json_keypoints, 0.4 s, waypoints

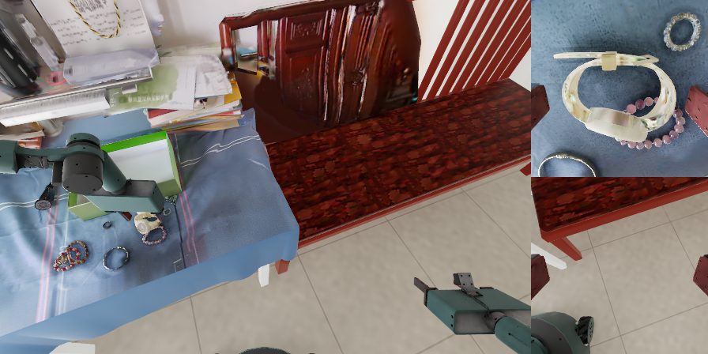R 352 -408 30, 63 2 -77, 2 -100 -2, 86. L 521 323 38, 0 0 -100, -4 -100 0, 81. Base. Camera 210 0 653, 58 -1 -81, 0 -100 0
{"right": {"points": [276.1, -411.1, 122.9, 351.2, -355.2, 31.1, 352.9, -461.1, 29.0]}, "left": {"points": [520.7, 322.9, 157.7, 518.8, 272.3, 37.8, 523.1, 372.8, 37.5]}, "base": [0.0, 0.0, 0.000]}

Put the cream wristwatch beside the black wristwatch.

{"right": {"points": [276.3, -411.0, 122.9, 351.4, -355.0, 31.0, 353.2, -460.9, 29.1]}, "left": {"points": [520.4, 323.8, 147.1, 518.2, 273.4, 27.2, 523.2, 373.6, 26.9]}}
